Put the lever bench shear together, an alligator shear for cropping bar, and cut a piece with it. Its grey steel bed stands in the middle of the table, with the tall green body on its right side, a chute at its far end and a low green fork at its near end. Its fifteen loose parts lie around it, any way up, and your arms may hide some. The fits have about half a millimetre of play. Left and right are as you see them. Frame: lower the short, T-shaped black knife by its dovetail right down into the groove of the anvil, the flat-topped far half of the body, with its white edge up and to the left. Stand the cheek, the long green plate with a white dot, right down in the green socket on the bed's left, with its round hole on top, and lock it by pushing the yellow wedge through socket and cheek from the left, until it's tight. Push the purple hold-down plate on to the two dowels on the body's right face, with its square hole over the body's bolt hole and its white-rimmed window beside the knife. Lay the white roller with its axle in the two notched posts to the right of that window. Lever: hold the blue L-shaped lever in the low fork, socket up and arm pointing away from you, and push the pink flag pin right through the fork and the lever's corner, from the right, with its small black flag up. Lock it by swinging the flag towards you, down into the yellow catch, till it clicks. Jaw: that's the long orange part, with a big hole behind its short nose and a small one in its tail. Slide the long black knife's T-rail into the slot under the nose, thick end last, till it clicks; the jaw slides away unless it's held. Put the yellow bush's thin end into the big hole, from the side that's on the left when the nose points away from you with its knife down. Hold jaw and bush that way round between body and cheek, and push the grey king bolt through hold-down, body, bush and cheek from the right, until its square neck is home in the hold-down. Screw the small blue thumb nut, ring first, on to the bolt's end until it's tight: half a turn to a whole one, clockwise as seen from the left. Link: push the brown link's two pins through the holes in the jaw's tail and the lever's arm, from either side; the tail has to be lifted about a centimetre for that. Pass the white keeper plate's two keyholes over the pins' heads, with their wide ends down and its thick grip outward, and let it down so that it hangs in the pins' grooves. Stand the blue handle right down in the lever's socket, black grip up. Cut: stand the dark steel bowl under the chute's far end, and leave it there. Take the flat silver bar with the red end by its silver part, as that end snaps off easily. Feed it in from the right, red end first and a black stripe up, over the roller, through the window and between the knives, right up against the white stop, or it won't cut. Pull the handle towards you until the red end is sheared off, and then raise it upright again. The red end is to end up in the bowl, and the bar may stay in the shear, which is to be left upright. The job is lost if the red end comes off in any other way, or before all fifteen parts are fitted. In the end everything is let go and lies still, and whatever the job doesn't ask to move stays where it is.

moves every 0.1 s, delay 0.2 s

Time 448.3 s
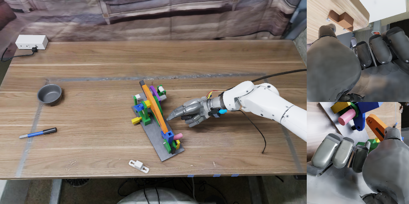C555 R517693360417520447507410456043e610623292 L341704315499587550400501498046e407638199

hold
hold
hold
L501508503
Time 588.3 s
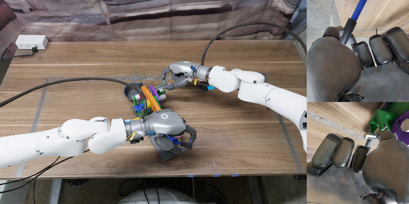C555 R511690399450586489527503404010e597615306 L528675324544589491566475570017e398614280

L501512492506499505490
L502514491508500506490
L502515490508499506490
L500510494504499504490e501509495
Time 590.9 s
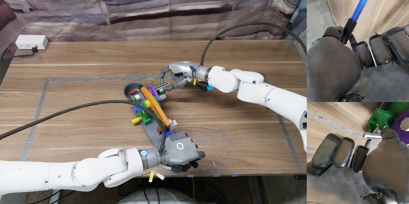C555 R511689399449586489526503404026e597615306 L533686316528594521572466561017e400622277

R503495501 L496494505493499498490
R505489501 L493486510487499494490
R508477503 L492479517486500492490
R509467503 L492479519486500492490
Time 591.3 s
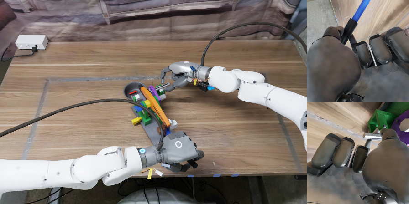C555 R512689398450586489526503404026e598614305 L532685316530594513570469564017e399621277

R518468500 L492480521488500493490
R525474495 L492483520489500493490
R522485493 L494487517492500495490
R521484493 L493488518492499495490
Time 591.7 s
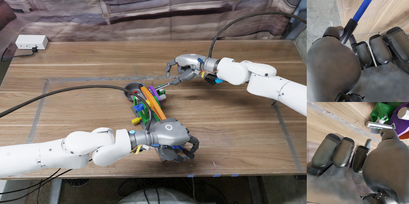C555 R518679399450586489526503403026e604609303 L529678320542591492567475570017e397616278

R524482491 L492487521490499494490
R523484495 L494490519492499495490
R521484494 L494492519492500496490
R523481491 L492491521490500495490
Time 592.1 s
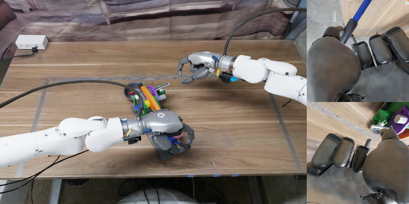C555 R529674396450586489526503403026e612605299 L526673325550584479565480574017e398615280

R523483494 L493493519493499496490
R510490498 L492493521491499495490
R499496499 L490492525487499493490
R498498500 L489494526487499493490
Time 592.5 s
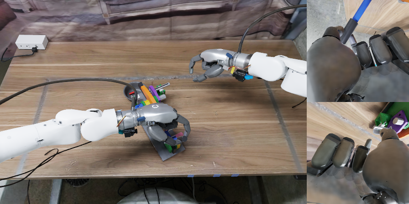C555 R538669394450586489526503403026e617602295 L524670330556575466564486576017e401616283

R498498500 L491497522490499494490
R499498500 L493498518492499496490
R499498500 L497500511495499498490
R499498500 L498501509497500498490
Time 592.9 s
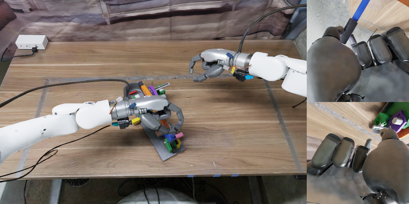C555 R538668394450586489526503403026e617602295 L519667338564562454562493578017e405618287

L498501508496500498490
L498501508495500498490
L497501508495500498490
L497501507496500498490
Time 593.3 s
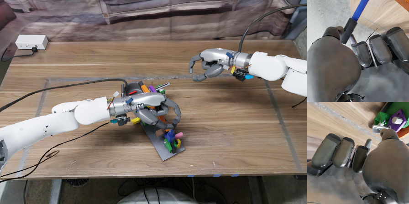C555 R537668394450586489526503404026e618602295 L518667341566556450562496579017e408620289

L498501507496500498490
L499501505497500498490
L500501502
hold
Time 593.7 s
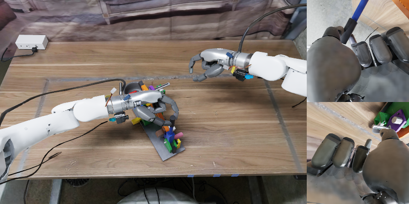C555 R537668394450586489526503404026e618602295 L516667344568550447562499579017e411622290

L502501500
L502501500
L502501500
L502501500
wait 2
L502501500500500501522
L502501500500500501522
L501500500500500500516
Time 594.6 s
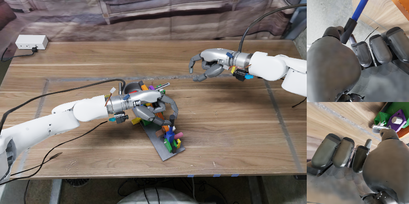C555 R537668394450586489526503404026e618602295 L516667344569549447562499579017e412623290

L501496499
L501498500
L501499500
hold
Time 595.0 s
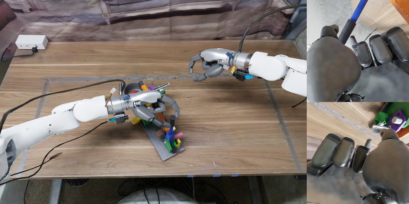C555 R537668394450586489526503404026e618602295 L516667344568550447562500579034e412623290

L498494502
L495490505
L489481510
L484474514
L474480513
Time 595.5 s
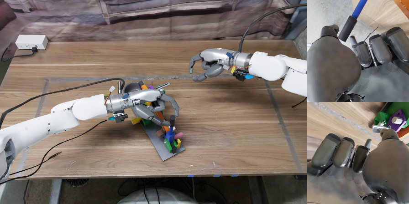C555 R537668394450586489526503404026e618602295 L515665345569549446562500579034e411622290

L466490509
L466498506
L466498506
L464497505
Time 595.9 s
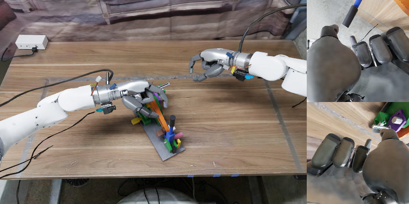C555 R537668394450586489526503404026e618602295 L505658348569549446562500578034e407618289

L466498506
L466499505
L464499505
L466500506
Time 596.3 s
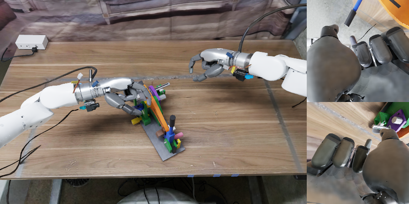C555 R537668394450586489526503404026e618602295 L491657349569549446562499578034e405617287

L466500505
L466499504
L468499505
L480500503e500508495
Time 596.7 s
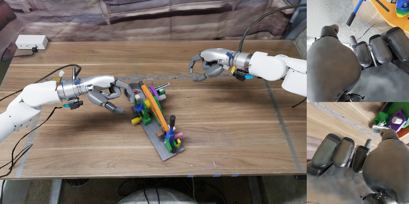C555 R537668394450586489526503404026e618602295 L478655350569549446562499578034e405618286

L485500502e501508496
L484497503
L484498504
L488500502
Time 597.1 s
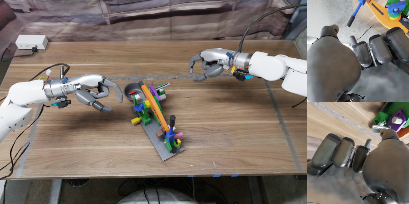C555 R537668394450586489526503404026e618602295 L469655351568549446562500579034e405620285

L491501502
L492500501
L493500501
L492500501
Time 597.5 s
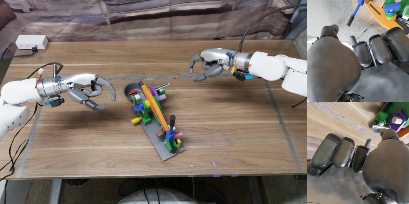C555 R537668394450586489526503404026e618602295 L465654351569549447562500579034e406621286

L492500501
L494500501
L497500501
hold
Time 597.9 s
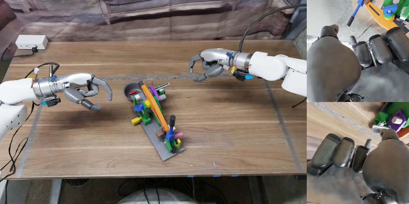C555 R537668394450586489526503404026e618602295 L462654352569549447562500579034e407622286

hold
hold
L503510505499493500465
L506519511499485499465
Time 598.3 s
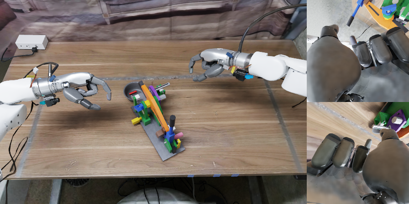C555 R537668394450586489526503404026e618602295 L461654352569549447562500579034e407622286

L504524509497483498495
L505524508497484498500
L506524509497483498500
L506523509497483498500
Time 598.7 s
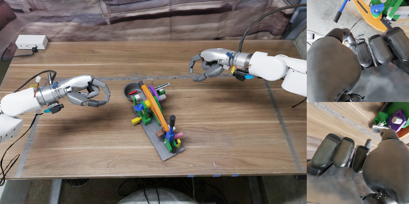C555 R537668394450586489526503404026e618602295 L463661357579548461544499590000e402622281

L506523509497483498500
L507522509497483498500e491507479
L507523509497483498500e493509480
L507521510497483497500
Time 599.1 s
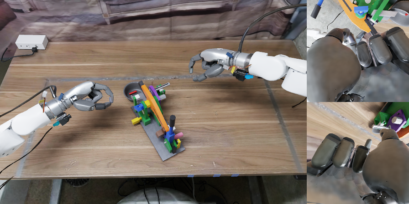C555 R537668394450586489526503404026e618602295 L465670363587545482520501598000e397622273

L507521510498483497500
L508522509498483498500
L509523509497483498500
L510523509497484498500
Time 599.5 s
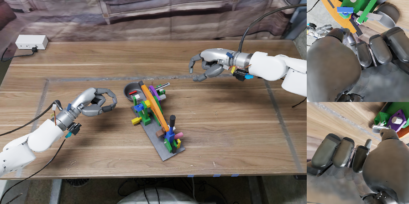C555 R537668394450586489526503404026e618602295 L467678368591542501497503600000e396625267

L511523509497484498500
L511523510497484498500
L511523510498484497500
L511522510498483497500
